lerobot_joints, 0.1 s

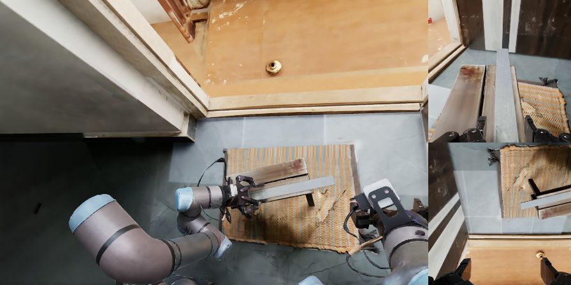R joints 45 -128 111 -94 -70 -40, 371 -333 688, 49 0 -87, 1 100 1, 88. L joints 57 -60 141 -215 -122 -150, 414 3 311, 20 -75 -63, -97 -26 0, 51. Camera 292 -207 1380, 27 35 -90, 10 -94 -34
{"right_j1.pos": 44.7, "right_j2.pos": -127.6, "right_j3.pos": 110.6, "right_j4.pos": -94.0, "right_j5.pos": -69.7, "right_j6.pos": -40.3, "right_grip.pos": 100, "left_j1.pos": 56.9, "left_j2.pos": -59.6, "left_j3.pos": 141.3, "left_j4.pos": -214.7, "left_j5.pos": -121.8, "left_j6.pos": -149.8, "left_grip.pos": 58}

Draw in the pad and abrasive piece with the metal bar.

{"right_j1.pos": 44.7, "right_j2.pos": -127.6, "right_j3.pos": 110.6, "right_j4.pos": -94.0, "right_j5.pos": -69.7, "right_j6.pos": -40.3, "right_grip.pos": 100, "left_j1.pos": 56.9, "left_j2.pos": -58.5, "left_j3.pos": 141.3, "left_j4.pos": -215.7, "left_j5.pos": -121.7, "left_j6.pos": -149.8, "left_grip.pos": 59}
